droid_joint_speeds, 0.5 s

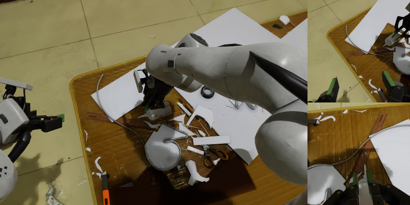R joints 24 16 -8 -123 50 134 -115, 529 -29 133, -5 53 -85, 100 9 0, 20. L joints -26 -39 34 -157 -15 154 45, 472 273 320, 53 -39 -75, -47 -88 12, 88. Camera 80 67 936, 49 -14 -86, -28 -96 0

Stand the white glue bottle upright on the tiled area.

[0.69, 0.27, -0.35, 0.37, -1.73, -0.14, 1.72, 0.03, 0.00, 0.00, 0.00, 0.00, 0.00, 0.00, 0.00, 0.00]
